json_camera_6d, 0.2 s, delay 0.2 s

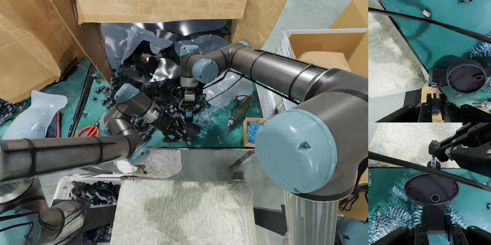R 23 -21 787, 0 82 58, -100 -1 2, 30. L 4 66 702, 68 54 50, 39 -84 38, 15. Camera 742, -4 -42 -91
{"right": {"position": [0.023, -0.021, 0.787], "rotation": [-0.022, 0.577, -0.816, -1.000, -0.013, 0.018], "gripper": 0.030}, "left": {"position": [0.004, 0.066, 0.702], "rotation": [-0.622, 0.057, 0.781, 0.395, -0.839, 0.375], "gripper": 0.015}}

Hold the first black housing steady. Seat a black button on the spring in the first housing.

{"right": {"position": [0.023, -0.021, 0.787], "rotation": [-0.023, 0.576, -0.817, -1.000, -0.014, 0.019], "gripper": 0.000}, "left": {"position": [0.003, 0.070, 0.708], "rotation": [-0.622, 0.058, 0.781, 0.394, -0.839, 0.376], "gripper": 0.000}}
